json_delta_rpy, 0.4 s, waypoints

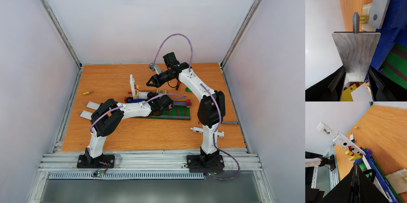R 385 12 222, 2 81 -59, 75 -40 -53, 0. L 375 2 108, 85 21 -49, -51 6 -86, 45. Camera -173 -9 944, 52 0 -85, 0 -100 0

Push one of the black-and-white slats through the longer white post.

{"right": {"position": {"x": -6.0, "y": 22.0, "z": -14.6}, "rotation": {"roll": 1.8, "pitch": 1.2, "yaw": 1.6}}, "left": {"position": {"x": -0.1, "y": -0.2, "z": 0.2}, "rotation": {"roll": 0.4, "pitch": -0.2, "yaw": 0.2}, "grip": 0.37}}
